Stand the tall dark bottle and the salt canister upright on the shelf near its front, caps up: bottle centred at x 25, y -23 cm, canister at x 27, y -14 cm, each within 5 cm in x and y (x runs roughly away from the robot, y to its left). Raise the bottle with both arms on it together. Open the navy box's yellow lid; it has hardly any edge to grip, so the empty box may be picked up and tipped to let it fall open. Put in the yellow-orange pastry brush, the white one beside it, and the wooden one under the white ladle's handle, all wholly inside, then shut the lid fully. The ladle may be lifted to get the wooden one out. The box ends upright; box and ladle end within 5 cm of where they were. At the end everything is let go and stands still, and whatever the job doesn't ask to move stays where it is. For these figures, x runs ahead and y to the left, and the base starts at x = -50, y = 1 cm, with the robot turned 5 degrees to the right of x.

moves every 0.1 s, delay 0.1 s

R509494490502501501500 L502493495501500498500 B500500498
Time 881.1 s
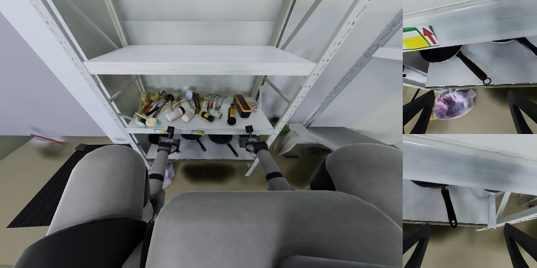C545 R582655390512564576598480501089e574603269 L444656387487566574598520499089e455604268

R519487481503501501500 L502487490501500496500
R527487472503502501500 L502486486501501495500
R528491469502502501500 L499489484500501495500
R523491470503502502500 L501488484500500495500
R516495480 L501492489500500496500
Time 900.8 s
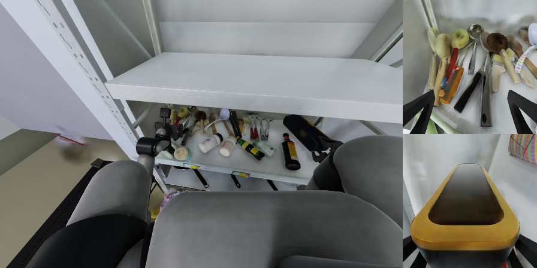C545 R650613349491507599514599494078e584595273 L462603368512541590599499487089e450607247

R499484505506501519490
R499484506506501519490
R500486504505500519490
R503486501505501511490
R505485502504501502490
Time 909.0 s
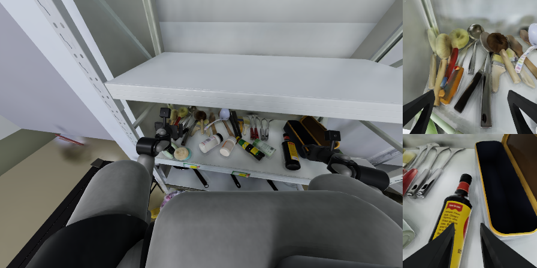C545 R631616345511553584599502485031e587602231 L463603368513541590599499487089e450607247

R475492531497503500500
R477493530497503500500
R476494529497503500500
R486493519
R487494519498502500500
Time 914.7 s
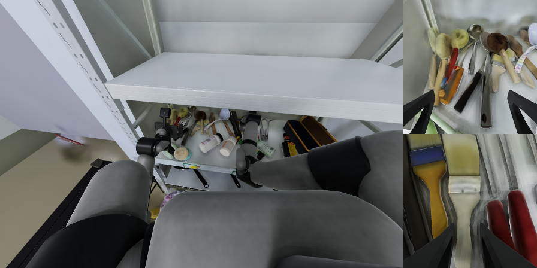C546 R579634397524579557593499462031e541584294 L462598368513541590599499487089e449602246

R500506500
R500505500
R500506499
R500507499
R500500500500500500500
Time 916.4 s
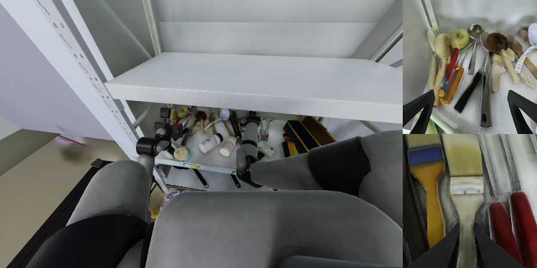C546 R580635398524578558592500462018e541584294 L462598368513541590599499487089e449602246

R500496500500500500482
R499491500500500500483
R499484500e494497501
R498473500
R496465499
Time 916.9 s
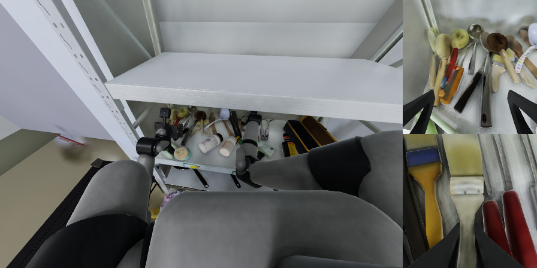C546 R580630397525579556592499461018e540584294 L462598368513541590599499487089e449602246

R495463497
R496464495
R497480496
R498493500
hold
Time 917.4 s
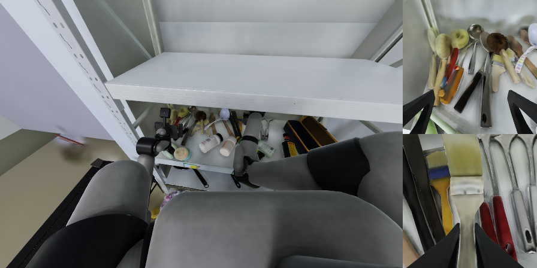C546 R579617395525578557592500461018e539584294 L462598368513541590599499487089e449602246

hold
hold
R499499501
R499499501
hold
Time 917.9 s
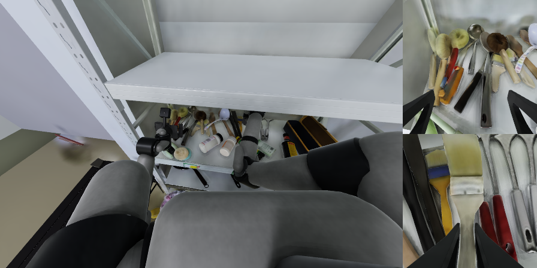C546 R579618395525578557592499461018e539584294 L462598368513541590599499487089e449602246

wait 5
R509490496
R518481492501500500490
R531478488502500499490
R536482486502499498490
R535485485
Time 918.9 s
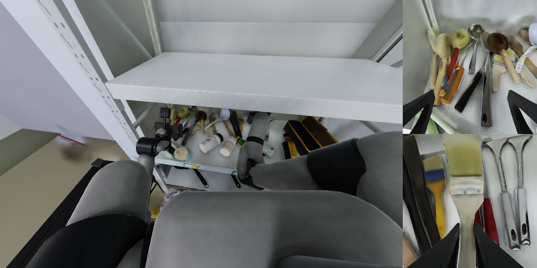C546 R587611391523577559593500463018e545586292 L462598368513541590599499487089e449602246

R535489484501498499490
R536496483
R538499482501498499490
R539500481
R540500480500498500490
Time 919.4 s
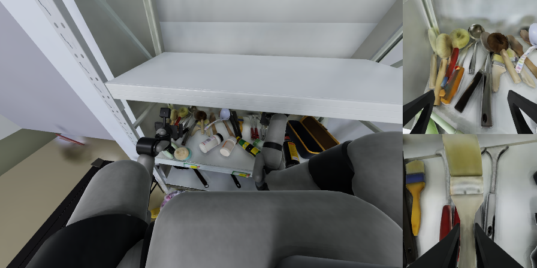C546 R602609385521576562595500468018e560590287 L462598368513541590599499487089e449602246

R538499482
R539498481500498499490
R538498482
R539497481500498499490
R538497482500498499490
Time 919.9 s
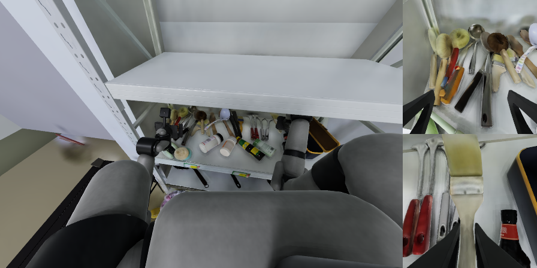C546 R619609377517576563596501472018e575591281 L462598368513541590599499487089e449602246

R538498482500498499490
R537498483500498499490
R538500482500498500490
R537500482500498500490
R538499481500498499490
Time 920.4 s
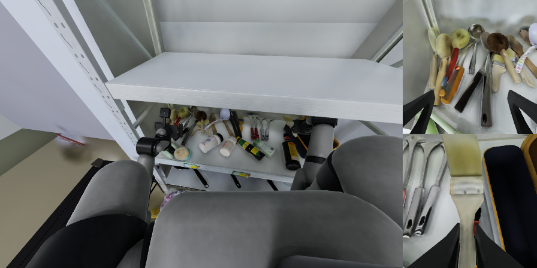C546 R637608370515576564597500477018e587589274 L462598368513541590599499487089e449602246

R536501482499497499490
R537503482498498500490
R535504483498498500490
R524514489495499501490
R513525493491500502490
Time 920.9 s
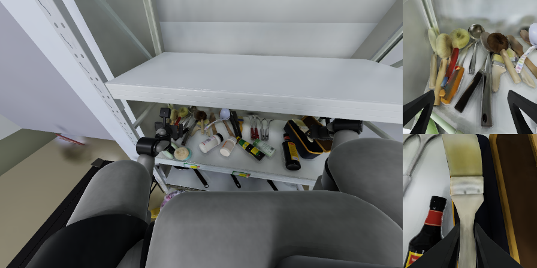C546 R653612362513578561598499481018e595586270 L462598368513541590599499487089e449602246

R505531497490500502490
R501527503491499501490
R505517502494500500490
R505510502497501499490
R506502501499501498515
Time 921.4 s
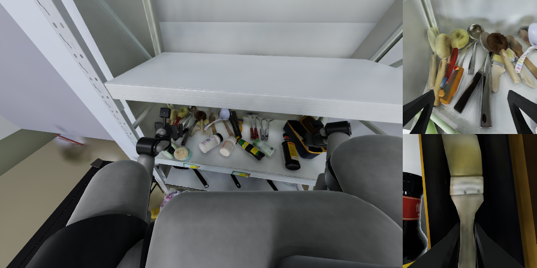C546 R653627361508587549598501482018e597583273 L462598368513541590599499487089e449602246

R504498502500501499515
R502496502501500499513
R502497501
R502497501
R502496501
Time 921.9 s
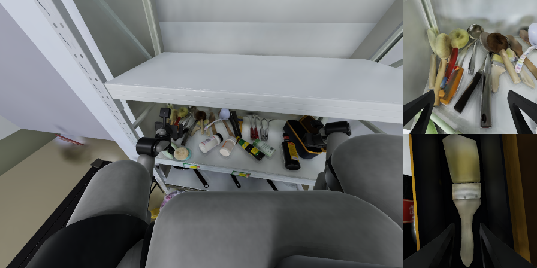C546 R654627362509587549598501482030e597582273 L462598368513541590599499487089e449602246

R502498500
R501491500502501499500
R501483500503501499500
R500474500506500499500
R501472497507500500500
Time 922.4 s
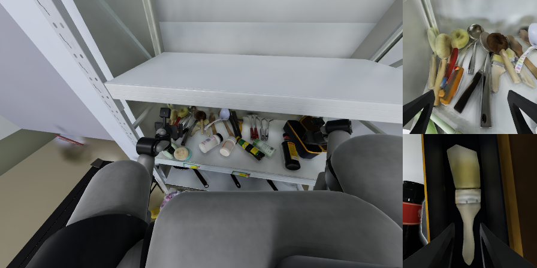C546 R654621363511584553598499482030e597583272 L462598368513541590599499487089e449602246

R500471497507500500500
R499470498507500499500
R499482499504500500500
R498496498
R498503498
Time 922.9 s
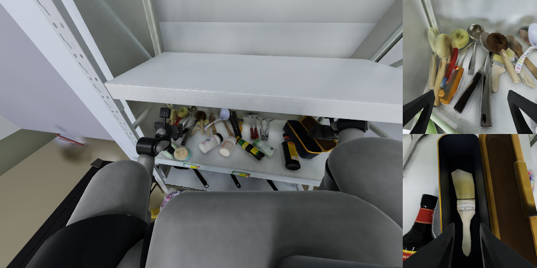C546 R654609363513578561598499481030e598584269 L462598368513541590599499487089e449602246

R498502499
R498502499
R499502499
R500502499
R500502499
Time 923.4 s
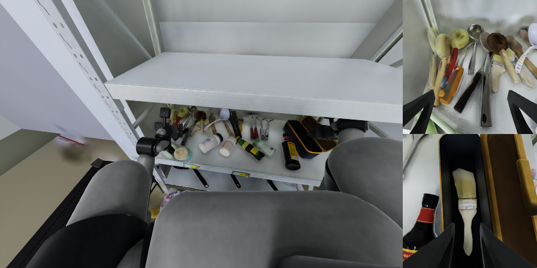C546 R654610362512579561598500481030e598584269 L462598368513541590599499487089e449602246

hold
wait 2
R489501507500500500494
R478501514500500500494
R469499520
R466495524
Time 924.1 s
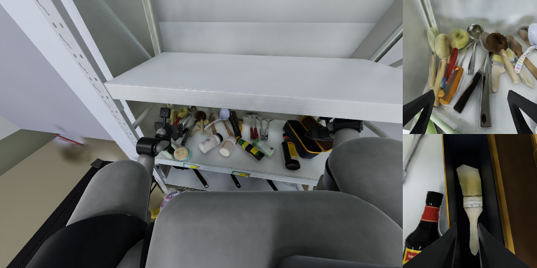C545 R647617366510580559598502481025e596590272 L462603368512541590599499487089e450607247

R469492523
R469494523
R469495523
R469495523
R469493523
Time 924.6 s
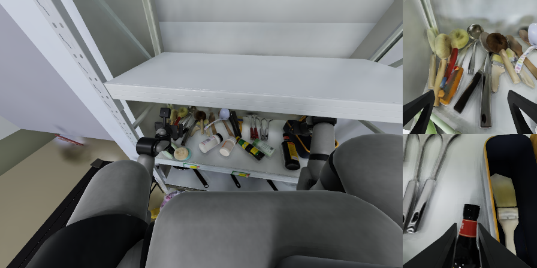C545 R632618375510580559598501481025e588592278 L462603368512541590599499487089e450607247

R468493524
R468494524
R468494523
R469496522
R468497522
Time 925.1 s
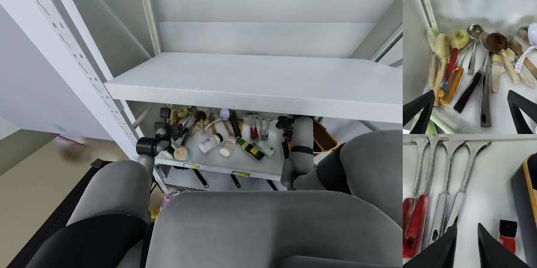C545 R616617385511579560598501481025e578592286 L462603368512541590599499487089e450607247

R468496522
R468495523
R468496523
R467495523
R467494523
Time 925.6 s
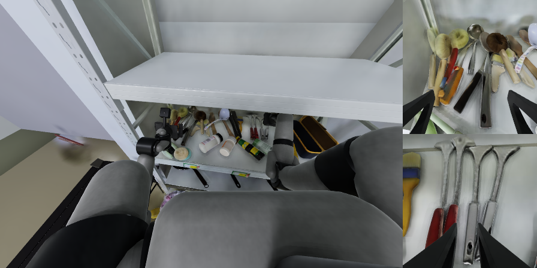C545 R600618394511580559598501481025e567589293 L462603368512541590599499487089e450607247

R468494523
R467493524
R467493524
R466493524
R468498523
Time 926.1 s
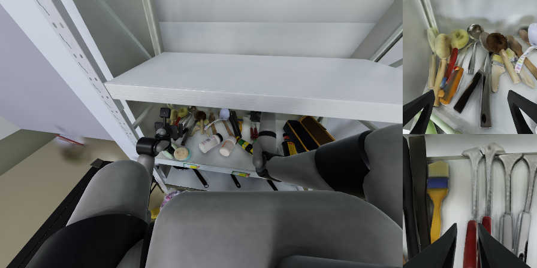C545 R584619404510580559598501481025e556584299 L462603368512541590599499487089e450607247

R469502522
R474505518
R486500512
R495503507
R501508505502501498500
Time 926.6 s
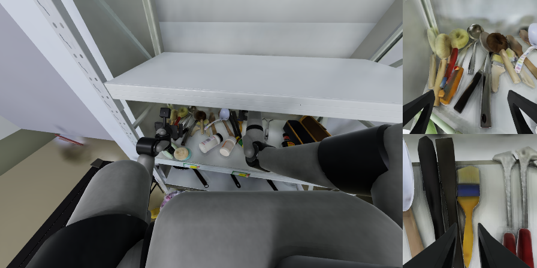C545 R573622411510579560598501482025e549579303 L462603368512541590599499487089e450607247

R501513502
R500510501
R500509501
R501508501
R501506501
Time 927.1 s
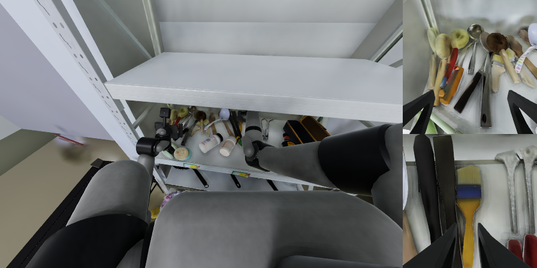C546 R572624411511579561598500482025e548574303 L462598368513541590599499487089e449602246

R501503502
R500504502
R500504502
hold
R501496502
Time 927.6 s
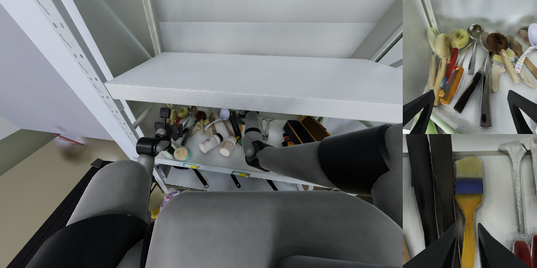C546 R572628410511579560598500482025e548574303 L462598368513541590599499487089e449602246

R501494503
R501494503
R501495502
R500496502
R501498501
